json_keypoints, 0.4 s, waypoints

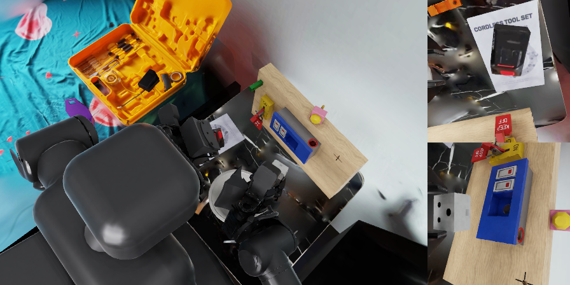R 400 -40 151, 84 17 -51, 20 -98 1, 43. L 324 137 113, 54 -12 -83, 77 -33 55, 28. Camera 33 -205 1086, 30 34 -89, 75 -66 0
{"right": {"points": [298.3, -60.7, 212.1, 393.2, -9.1, 151.0, 406.1, -70.9, 151.5]}, "left": {"points": [259.5, 152.2, 213.3, 342.6, 129.3, 126.4, 305.3, 145.4, 100.0]}}

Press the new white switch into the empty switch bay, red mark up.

{"right": {"points": [333.8, 3.7, 220.9, 437.4, 9.9, 159.8, 436.6, -10.1, 159.7]}, "left": {"points": [270.8, 171.4, 207.6, 315.0, 148.4, 95.9, 269.0, 157.1, 86.1]}}
